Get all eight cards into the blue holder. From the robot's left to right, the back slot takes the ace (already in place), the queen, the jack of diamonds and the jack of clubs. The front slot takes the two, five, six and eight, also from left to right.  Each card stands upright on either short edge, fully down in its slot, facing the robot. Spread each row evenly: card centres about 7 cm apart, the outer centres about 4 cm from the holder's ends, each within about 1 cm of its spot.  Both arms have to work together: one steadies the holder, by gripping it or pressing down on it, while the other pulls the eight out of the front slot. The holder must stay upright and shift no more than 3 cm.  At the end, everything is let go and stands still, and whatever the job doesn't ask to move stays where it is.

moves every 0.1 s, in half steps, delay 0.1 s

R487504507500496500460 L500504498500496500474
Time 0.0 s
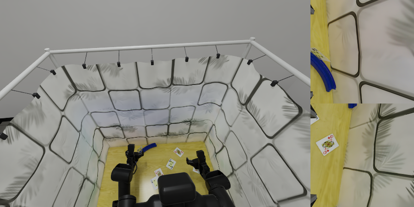C546 R565772365482558580597498523107e590767253 L449775379504558581600499496107e444771265

R475510514500494500460 L502510498500490500474
R454516524502488500460 L505516494500484500479
R441520530502484502460e529502535 L507520493500482500494e522504480
R447520525500486502460e531500537 L509518493500486500500e510502481
R449520527500486500460 L505522494500486500500
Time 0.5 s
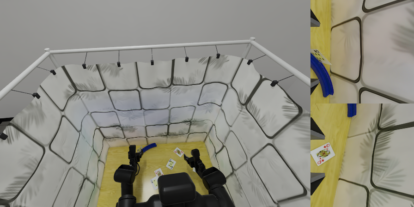C546 R556775369475557578595499531047e593767257 L449777378494557582600499508081e449772263

R441522530502484500462 L507522495500482500500
R434524534502482500475 L509526491500480500500
R460516520500490500491 L509516495500488500500e497500486
R460514520500490500500 L507518493498488500500e487498487
R449518527502486502500e516498546 L499520494500482502500
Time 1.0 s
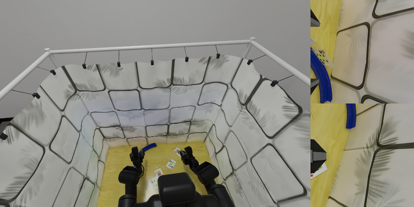C546 R543780376465556575591499542000e596768266 L450782377482557580597500523081e454773259

R437522532502482502500e515498556 L509526493500480500500
R464516521500490498500 L509520495498490498500
R460514520500490500500 L509518495500488498500e489498493
R449518529502486500500 L505520494502482500500e489498491
R441522532502484500500 L507528491498482502500
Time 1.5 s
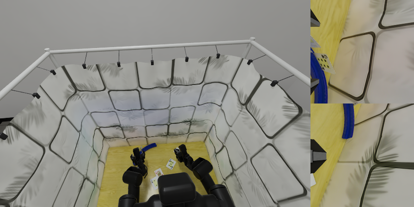C546 R529785382455555570584500554000e596768277 L450786376468556577592499539081e456773256

R441522532502484500500 L509526491498482502500
R437522532500484500500 L509522493500480500500e504500498
R437524532500484500500 L509526491500480500500e492500499
R460512522502490502500 L504516496500490500500
R460514520502490500500 L508516497500490500500
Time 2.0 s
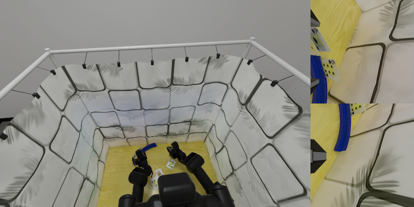C546 R516790389446554565577501563000e594767288 L451791374456556571585500552081e457773255

R447518527502486500500 L505518494500482500500e499500508
R437520530502484502500 L511524493500480500500e495500512
R439520532502486502500 L506522497500480502500
R437522532500484500500e478484560 L507522495500480502500
R434522534500484500500e476480564 L509522495500480500500e504502517
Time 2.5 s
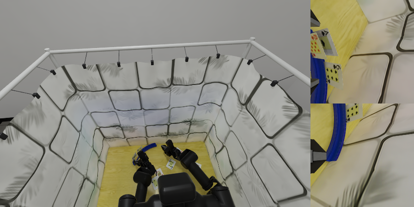C546 R501795396437552558568501573000e588766299 L452796372444555561574501567081e459773257

R461512524502490500500 L506514497500488500500e478500516
R460514520502490500500 L504512500502490502500
R447518525500486500500 L504516498502484502500
R437520530500484500500 L509522495500482500500
R459510524502490500500 L506512497500488500500e490500519
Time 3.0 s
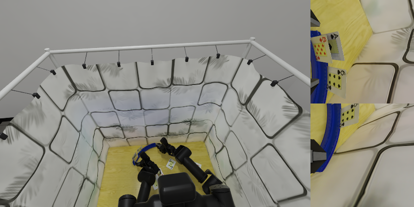C546 R488799402430551550559501581000e582762310 L453801371435555553564500577081e460773260

R466512519502492500500e484480537 L504510496500490500500e480500520
R464514519502492500500e482476538 L500508500502490502500
R468512519502490498500 L506512499500490500500
R470508515500492500500 L504510498500492500500
R477506514500494500500 L502506500500494500500e495500514
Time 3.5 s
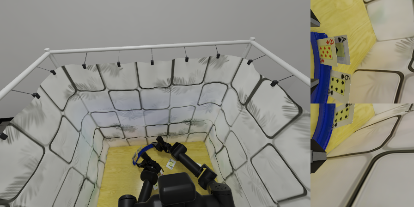C546 R480802406427550546553500585000e577757318 L453803370431555547556500583081e461773263

R483506508 L500504500500494500500e489500513
R485504509500496500500 L500502502
R485504507e496482522 L502504500500496500500
R487502507e498480524 L502504498
R491506507502496498500 L502502500500496500500
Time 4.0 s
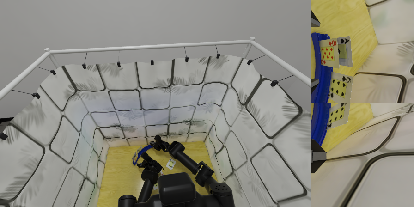C546 R476803408425550543551501586000e573755321 L453805369429555544553500585081e460773265

R491506507 L500502500502494502500
R491504505 Le493500511
R494500503 Le489500509
Re501492508
Re503494508
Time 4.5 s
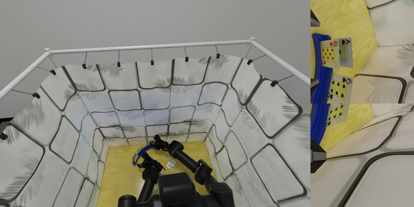C546 R475804409424550543550501587000e572753323 L453805369427554543551500586081e460773267

hold
hold
hold
hold
hold
hold
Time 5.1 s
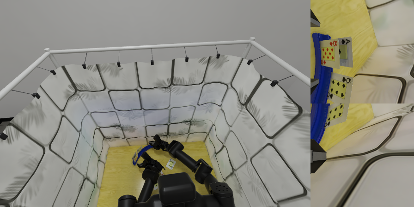C546 R475804409425550543549501587000e572752324 L454805369427554543551500586081e460773267

hold
hold
R497516506 L487512511500496500500
R493532511 L474522520500492500500
R491526505 L480514516500494500500
R494520501 L483512514500496500500
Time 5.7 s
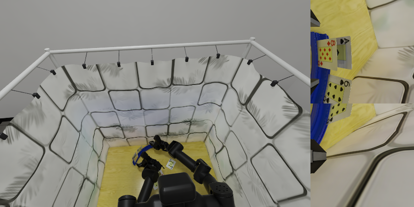C546 R475809411425550543550501587000e569752325 L450808371426553540548501588081e460773269

R496518502 L480514516500496498500
R496522500e487488511 L476516516
R494516499e489488511 L483512512500496500500e484498521
R498514502 L487510509e482496518
R498512500 L489506511
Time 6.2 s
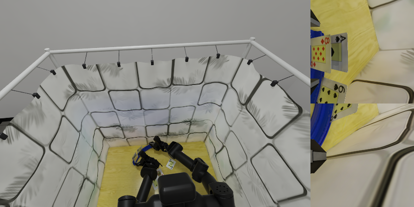C546 R475813412425550543550500587000e566750326 L446811374425554538545501589081e459772273

R494506497 L495504506
R496504496 L493504505
R497506494 L491506505
R497508492 L487508507
R499510492e501494506 L489506505
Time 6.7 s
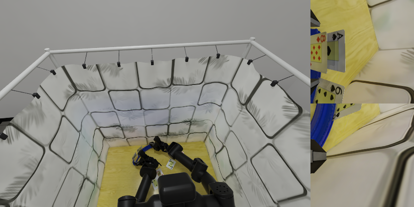C546 R475814411425550543550500587000e565750326 L444812376425554538545501589081e458772275

R497506492e501494506 L494502503e487498509
R502504498 Le489498507
L500500502500500500477
L502500500500498500477
L502500500500498500483
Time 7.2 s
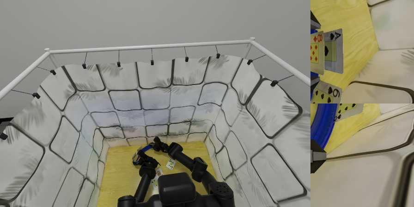C546 R474815410425550543550501587000e565750326 L443813376425554537545501589069e456772275

hold
hold
hold
L500500500500500500506
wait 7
R502504498
R502506498
R502506496
R502506496
R502506496
R502506496
R502506498
R502506498
R502506498
R502506498
R502506498
R502506498
R502506498
R502506498
R502506498
R502506498
R502506498 L500496500
R502506498 L500492500
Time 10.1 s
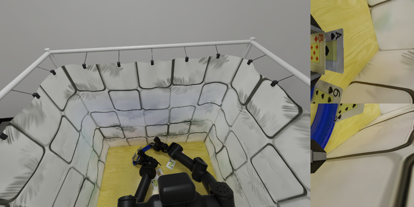C546 R474815410424549543549500587000e565750326 L443813376424554537544501590062e456772276

R502506498 L498482500
R502506498 L498474498
R502506498 L504468502500502500500
R502506498 L509466507500506500500
R502506498 L505480507
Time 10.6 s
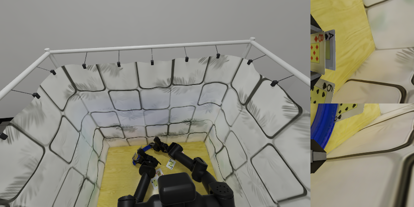C546 R474815410424549543549500587000e565750326 L444807376425554538546501589062e455772276

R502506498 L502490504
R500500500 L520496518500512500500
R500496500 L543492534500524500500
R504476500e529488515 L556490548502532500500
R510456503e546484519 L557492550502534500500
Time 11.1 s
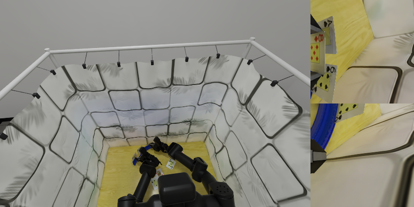C546 R475816409425552542550502586000e568749327 L451804383432554550559500581062e454771277

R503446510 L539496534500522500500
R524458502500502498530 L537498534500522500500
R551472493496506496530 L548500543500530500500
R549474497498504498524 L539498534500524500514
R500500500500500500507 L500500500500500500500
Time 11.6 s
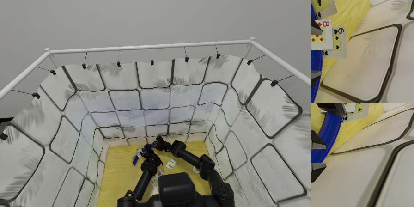C546 R485810408429556543552501585029e579748328 L463804392445554564576500565062e453770281

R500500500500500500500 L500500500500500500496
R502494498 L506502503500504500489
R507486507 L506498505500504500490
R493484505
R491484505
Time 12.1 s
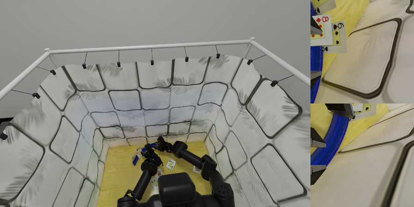C546 R486812408430557542552501585030e582748328 L463804392445554564576500565059e452770281

R493488505
R496490504
R496494502
R498496502
hold
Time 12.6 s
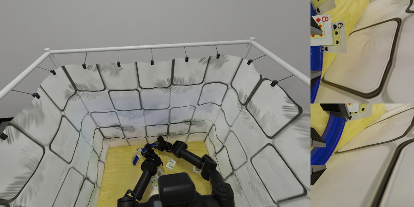C546 R485810408429556543552501585030e582748328 L463804392445554564576500565059e452770281

hold
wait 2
R514502497498502498500 L502498496500500500518
R527504495 L507496493500500500518
R553506491496506496500 L503498486494498495513
R572512485495508491500 L500504484491496491500
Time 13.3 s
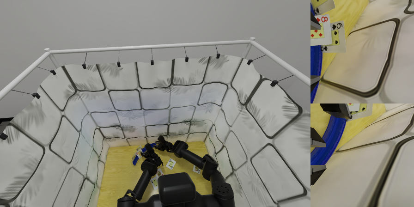C546 R488810408430557543553501585030e585748327 L463803391446555564576500565074e452770281

R568512484495506491500 L497502488493496491500
R566510484495506493500 L491508487489496489500e485496507
R570510483495508493500 L487516487483494486500e483496508
R574512483495508493500 L479512492485494489500
R572512483493506493500 L481512492485494485500
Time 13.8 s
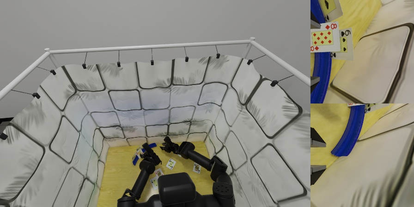C546 R505812405437563545559501581030e598747324 L461805388450567555574499568076e450770282

R574510483493508491500 L479514490483494484500
R572508485495508491500e543498472 L479512492485494487500
R572510481495506491500e541500470 L482512494485494487500
R574512481495508493500 L483514492485492487500
R574512483495508493500 L483512492485492487500e480492516
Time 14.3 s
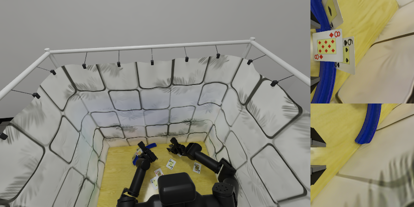C546 R525814401445569546565501576030e609745318 L457809386458581542570499571076e448769284

R564510484495506493500 L486510495491496491500e477492514
R553508487495506493500 L488504499496498498500
R543506488497504494500 L498506498496498498500
R535506489496504496500 L498504498496498498500
R529506491 L498504498
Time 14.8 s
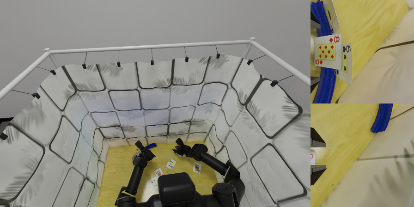C546 R536815398450573546568501573030e616743315 L455811385461585537568499573076e446768286

R525506492498502498500 L498504498498500498500e483494504
R517504494 L498504498e479494506
R513504495 L496500500
R515504495498502498500
R517504494
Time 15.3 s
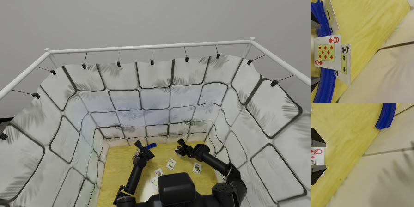C546 R540816397451574546569501572030e618742313 L455811385463585536568499573076e443767287

R517502494
R517504494498502498500
R511504495 Le489496505
R504502496 Le489496505
R504502496
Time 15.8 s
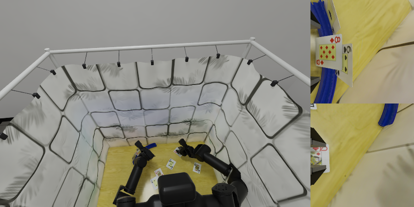C546 R543816397452575546570501571030e619741312 L455811385463585536568499573076e443767287

R504502496
R504502496
R502502496
R502502498
hold
hold
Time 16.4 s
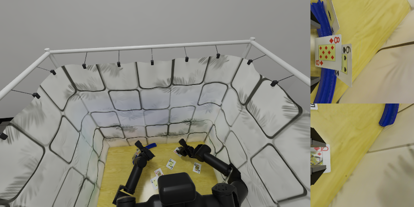C546 R543816397453575546570501571030e619741312 L455811385462585536568499573076e442767287

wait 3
L496512504
L491522507498498500500
L491516505
L495512508
L497512508
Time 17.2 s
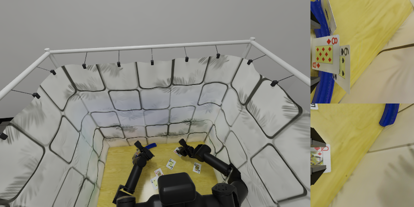C546 R543816397453575546570501571030e620741312 L453814386462586535568500574076e442766288

L495514506
L497512508
L497512508500498500500e491494511
L497512506e491492511
L493512505
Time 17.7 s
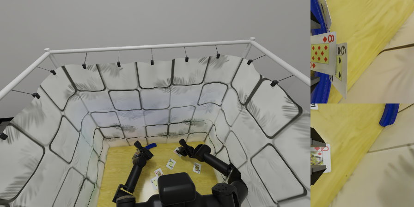C546 R543816397453575546570501571030e620741312 L452818387462586534567500575076e442766290

L498508504
hold
hold
L502500502500502500481
L502500502500502500481
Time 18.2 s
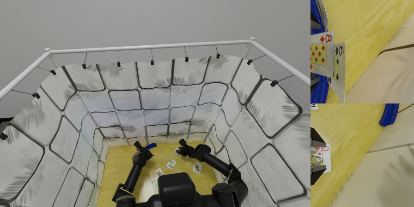C546 R543816397453575546570501571030e620741312 L451819387462586534567500574074e441765290

L500500502500500500486
L500500500500500500495
L500500500500500500495
L500500500500500500495
L500500500500500500505
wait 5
R500512498 L502498498
R502522498 L504496496
R500538496498498498500 L507490495
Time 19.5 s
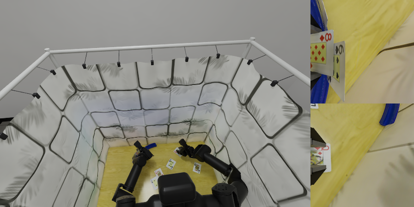C546 R544818397453575546570501571030e619741312 L452818388462586534567500574062e441765290

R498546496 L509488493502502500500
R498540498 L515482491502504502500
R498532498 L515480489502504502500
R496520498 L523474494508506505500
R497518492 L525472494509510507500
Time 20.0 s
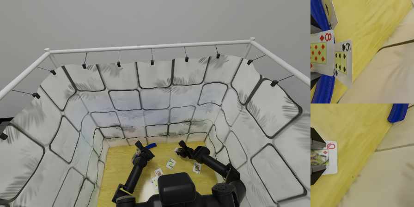C546 R544824397453575546570500572030e617744312 L455814386462585537569499573062e441766289

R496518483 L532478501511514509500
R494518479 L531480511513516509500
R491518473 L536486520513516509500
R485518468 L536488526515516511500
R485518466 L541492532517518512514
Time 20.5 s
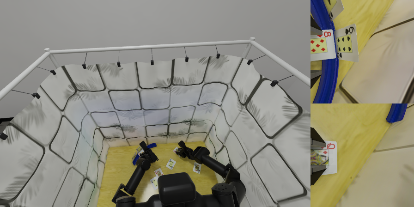C546 R542824397453574547570499571030e616744312 L463809390460575553578498562058e441766288

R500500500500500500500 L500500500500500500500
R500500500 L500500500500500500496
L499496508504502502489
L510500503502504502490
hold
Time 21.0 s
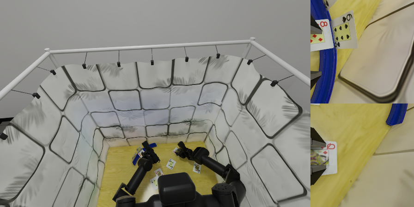C546 R542824396453574547570499571030e616745312 L465808392461573556580498559058e441766288

hold
hold
hold
R501510490496500498500 L498500500498498498519
R502516482492500495500 L496502500496498496519
R498520476494500497500 L494504497493496493514
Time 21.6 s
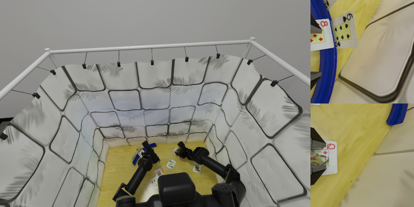C546 R542824396454575547570499571030e616745311 L465808392461574556580497560072e442766289

R493522469 L492508495489494491500
R489522465 L492510495487492489500
R490522463494498497500 L490510495485492487500
R492522463492498497500 L490510495483492486500
R490522463492498497500 L486510497483492486500
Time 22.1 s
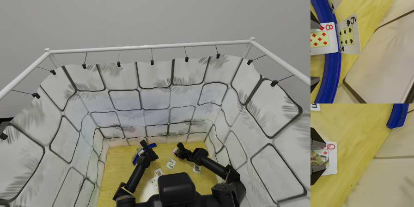C546 R539824393454575548571498571030e616745310 L463811390466583544577497564076e442765291

R489522465494498499500 L488512497483492484500
R490522463494498499500 L488512495481490484500
R490522463492498499500 L488510495481490486500
R490522461492498497500 L490510495483492486500e486484523
R491518465494498497500 L490510495483492484500e480484522
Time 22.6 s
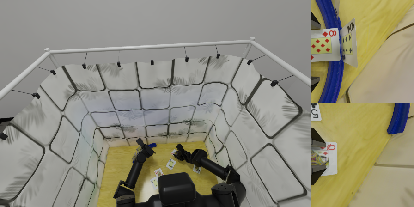C546 R537824390454575548571498571030e617746310 L461814388476593528572498570076e442763295

R491516467494498499500 L484510494483492488500
R495504473494498499500 L488508497489492491500
R500496478494498497500 L494506497493496493500
R503490486 L500504498495498493500e483488510
R502486496 L498502498494498495500e479486512
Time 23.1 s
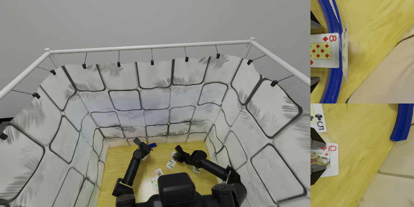C546 R536824385454577544570500572030e618746309 L459816387483597518568499573076e440761298

R500486504 L494500499
R497482508 L498502498498498498500
R497478508 L500504498496498498500
R499476510 L498504498e485488509
R499476510 L498502498496498498500e481486510
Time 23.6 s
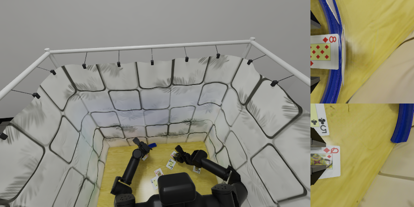C546 R536822384454577544570500572030e619745309 L459817387484598515567500574076e437759300

R499482508
R497488508
R497492508
R499492508
R499492508
R497492508
R497494506
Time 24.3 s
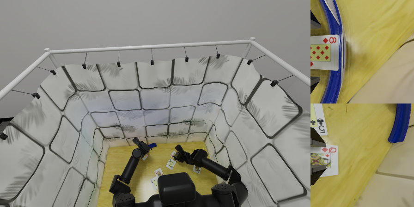C546 R536820385454577544570500572030e619744309 L458817387484598514567500574076e435757301

R498496504
hold
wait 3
L502510500497500494500
L504520498491500489500
L500526498491498491500
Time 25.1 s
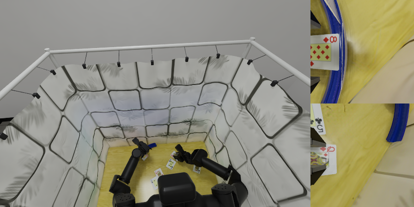C546 R536820385454577545570500572030e619744309 L459819386488599511567500574076e435757302

L502524500493498491500
L504520498495500493500e491486513
L502514502e487486513
L496512504
L498508500
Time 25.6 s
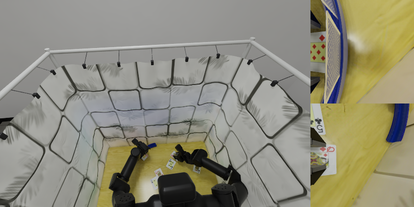C546 R536820385454577545570500572030e619744309 L459824387492599508566499575076e435755304

hold
hold
L500500500500500500479
L500500500500500500479
L500500500500500500485
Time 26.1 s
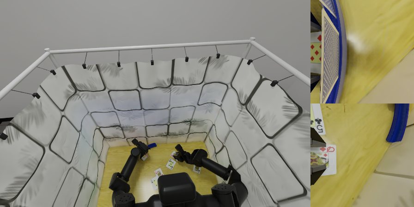C546 R536820385454577545570500572030e619744309 L459824387492599508566500575062e435755304

L500500500500500500493
L500500500500500500493
L500500500500500500493
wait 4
L502496498
L504490496
L504488496
L505488494e482490502
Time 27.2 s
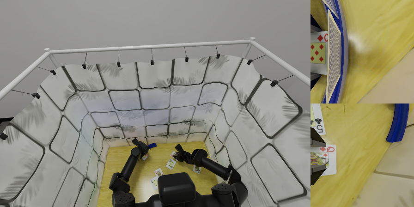C546 R536820385454577545570500572030e619744309 L460822386492599508566499575062e434755304

L502494496e482488504
L498496500
hold
hold
hold
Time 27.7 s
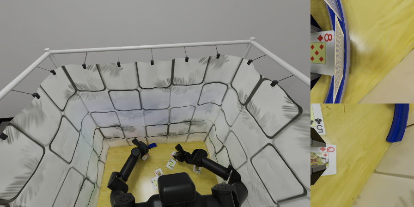C546 R536820385454577545570500572030e619744309 L460822386492599508566500575062e432754304

hold
L502496500504502502490
L506494499507504507490
L513488493517508512504
L517484490523512516500
L521482488526514519490e475506469
L525480488528516519490e477504472
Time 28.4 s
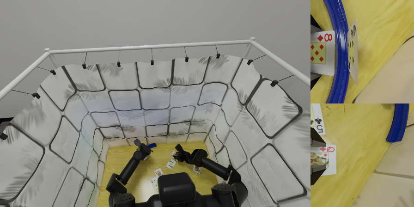C546 R536820385454577545570500572030e619744309 L462818386483596522570496571062e430755300

L525482494530516519504
L528486503528514519500
L529490517526514519490
L531492529528516519490
L531492533528514519504
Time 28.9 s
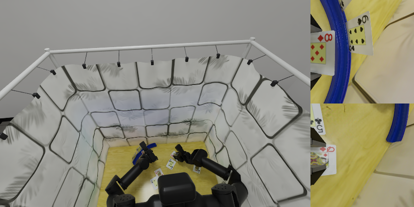C546 R536820385454577545570500572030e619744309 L467813388472582549580492560062e429757296

L527492535528514519500
L529490537528514519490
L527490535528514521490
L529492535528514521504
L527492535526514519500
